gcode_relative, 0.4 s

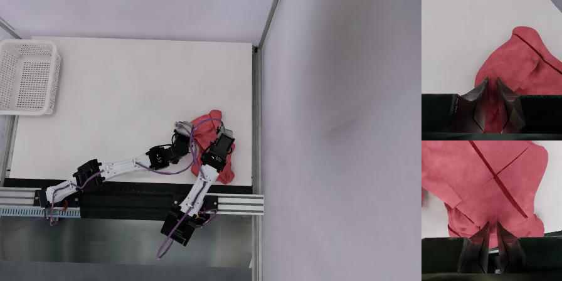R 193 -391 72, 31 -5 -95, -27 -96 -4, 9. L 327 -282 71, 87 -38 -32, -38 -92 5, 12. Camera 51 -374 1255, 18 1 -98, 3 -100 0

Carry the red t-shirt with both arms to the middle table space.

T1 G91 G1 X-0.2 Y0.9 Z28.9 A-0.4 B-1.9 C0.1 S0.0
T2 G91 G1 X-1.0 Y1.0 Z30.7 A-0.4 B-1.5 C0.1 S0.0
